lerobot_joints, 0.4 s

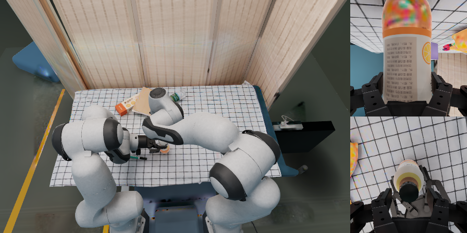R joints 8 -3 30 -131 2 129 95, 402 61 225, 0 0 -100, -97 24 0, 50. L joints 9 17 -6 -148 -88 109 -61, 402 59 112, 13 -95 -28, 99 13 0, 60. Camera -163 -13 1219, 56 0 -83, -1 -100 -1
{"right_j1.pos": 7.7, "right_j2.pos": -2.5, "right_j3.pos": 29.5, "right_j4.pos": -131.1, "right_j5.pos": 1.8, "right_j6.pos": 128.8, "right_j7.pos": 95.2, "right_grip.pos": 59, "left_j1.pos": 9.1, "left_j2.pos": 16.7, "left_j3.pos": -5.6, "left_j4.pos": -148.1, "left_j5.pos": -88.5, "left_j6.pos": 108.5, "left_j7.pos": -60.9, "left_grip.pos": 71}

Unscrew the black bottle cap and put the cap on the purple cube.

{"right_j1.pos": 7.7, "right_j2.pos": -2.0, "right_j3.pos": 29.5, "right_j4.pos": -131.5, "right_j5.pos": 1.5, "right_j6.pos": 129.8, "right_j7.pos": 95.8, "right_grip.pos": 6, "left_j1.pos": 9.1, "left_j2.pos": 16.7, "left_j3.pos": -5.6, "left_j4.pos": -148.1, "left_j5.pos": -88.5, "left_j6.pos": 108.6, "left_j7.pos": -60.9, "left_grip.pos": 24}
